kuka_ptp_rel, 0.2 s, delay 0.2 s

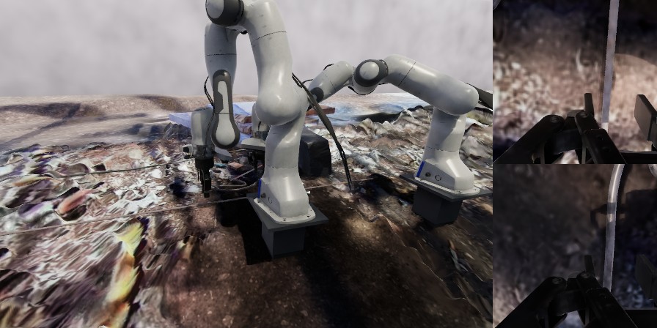R joints 45 65 20 -68 -24 127 112, 386 294 53, 0 0 -100, 68 73 0, 41. L joints 44 18 -7 -164 -41 183 -16, 216 585 56, 0 1 -100, -100 -4 0, 40. Camera -756 683 533, 91 -25 -34, -27 -96 0

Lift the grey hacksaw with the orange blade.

R: PTP_REL {A1 0.12, A2 0.83, A3 -0.09, A4 0.77, A5 -0.09, A6 0.10, A7 -0.11}
R: GRIP(39.9)
L: PTP_REL {A1 1.56, A2 1.21, A3 -1.33, A4 0.33, A5 0.20, A6 1.02, A7 0.13}
L: GRIP(40.4)
